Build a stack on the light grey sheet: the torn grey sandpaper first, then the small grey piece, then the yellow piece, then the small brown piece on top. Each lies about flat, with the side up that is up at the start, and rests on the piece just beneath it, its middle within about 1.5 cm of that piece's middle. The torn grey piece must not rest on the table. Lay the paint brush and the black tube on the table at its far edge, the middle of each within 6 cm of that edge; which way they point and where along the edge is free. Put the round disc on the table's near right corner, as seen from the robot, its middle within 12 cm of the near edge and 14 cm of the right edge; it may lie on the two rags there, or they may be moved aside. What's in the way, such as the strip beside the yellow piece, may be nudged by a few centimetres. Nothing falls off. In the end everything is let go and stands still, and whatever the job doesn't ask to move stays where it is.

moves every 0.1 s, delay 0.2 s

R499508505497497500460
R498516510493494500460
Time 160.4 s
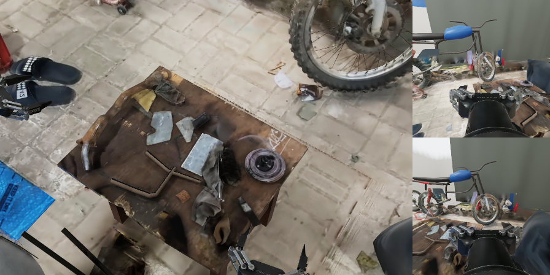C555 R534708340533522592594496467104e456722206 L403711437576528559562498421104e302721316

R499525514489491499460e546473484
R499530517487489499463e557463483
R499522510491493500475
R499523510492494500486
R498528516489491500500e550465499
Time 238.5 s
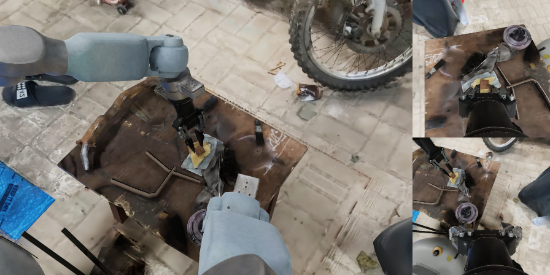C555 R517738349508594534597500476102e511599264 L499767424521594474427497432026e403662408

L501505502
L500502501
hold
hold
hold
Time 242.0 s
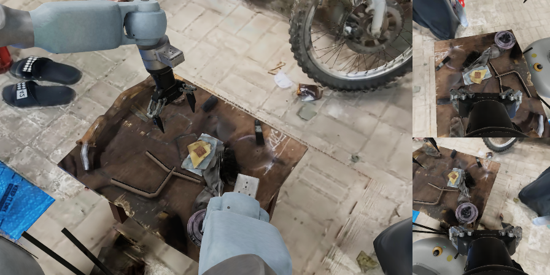C555 R517738349508594534597500476102e511599264 L487746430521594474427497432102e388650413

hold
hold
hold
hold
hold
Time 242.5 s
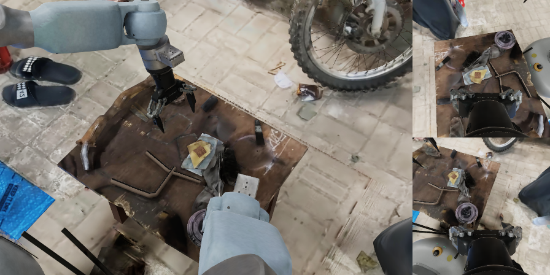C555 R517738349508594534597500476102e511599264 L487746430521594474427497432102e388650413

done
